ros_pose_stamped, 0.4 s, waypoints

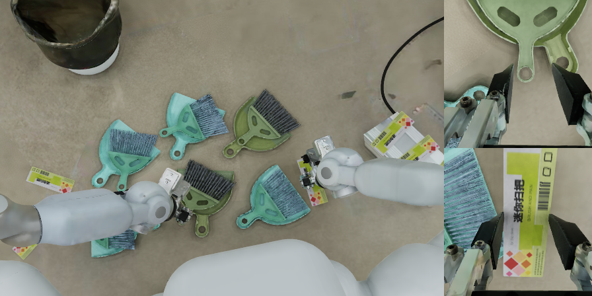R 305 -280 76, 14 -2 -99, 8 -100 3, 45. L 288 88 99, 6 -19 -98, -67 -74 10, 35. Camera 88 22 1473, 25 -5 -97, -20 -98 0
right_pose: {position: {x: 0.3054, y: -0.2800, z: 0.0761}, orientation: {x: 0.997, y: 0.042, z: 0.068, w: 0.011}}
right_gripper: {position: 0.0445}
left_pose: {position: {x: 0.2884, y: 0.0880, z: 0.0986}, orientation: {x: 0.930, y: -0.354, z: 0.062, w: 0.078}}
left_gripper: {position: 0.0352}

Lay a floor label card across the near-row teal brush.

right_pose: {position: {x: 0.2891, y: -0.2032, z: 0.0581}, orientation: {x: 0.978, y: 0.194, z: 0.072, w: -0.005}}
right_gripper: {position: 0.0396}
left_pose: {position: {x: 0.2884, y: 0.0881, z: 0.0986}, orientation: {x: 0.930, y: -0.353, z: 0.062, w: 0.077}}
left_gripper: {position: 0.0360}
